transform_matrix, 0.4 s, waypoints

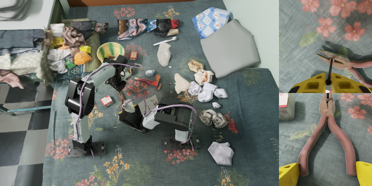R 214 28 14, 73 31 -61, 40 -92 2, 70. L 334 74 71, 3 -1 -100, -67 -74 -1, 6. Camera -169 -22 981, 45 -3 -89, -7 -100 -1
right matrix: 0.553 0.398 0.732 0.214 0.256 -0.917 0.305 0.028 0.793 0.019 -0.609 0.014; gripper: 0.070
left matrix: 0.740 -0.672 0.028 0.334 -0.672 -0.740 -0.008 0.074 0.026 -0.013 -1.000 0.071; gripper: 0.006

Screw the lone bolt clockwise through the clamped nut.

right matrix: 0.552 0.405 0.729 0.213 0.261 -0.914 0.311 0.029 0.792 0.019 -0.610 0.014; gripper: 0.068
left matrix: -0.207 -0.978 0.009 0.327 -0.978 0.207 -0.002 0.070 0.000 -0.009 -1.000 0.064; gripper: 0.000
